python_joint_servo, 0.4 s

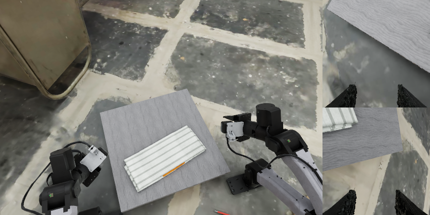R joints 7 33 42 -48 -17 -76, 207 -256 207, 70 37 -60, 69 -16 70, 43. L joints -1 39 45 -58 14 53, 199 287 180, 59 -25 -77, -73 -57 -37, 43. Camera -118 107 939, 53 -15 -83, -27 -96 0
right.servo_j([0.116, 0.567, 0.726, -0.839, -0.291, -1.327])
right.gripper.move(0.043)
left.servo_j([-0.009, 0.684, 0.791, -1.013, 0.252, 0.921])
left.gripper.move(0.043)

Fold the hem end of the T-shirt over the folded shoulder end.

right.servo_j([0.116, 0.566, 0.726, -0.840, -0.292, -1.327])
left.servo_j([-0.003, 0.680, 0.828, -0.975, 0.346, 0.948])
left.gripper.move(0.044)
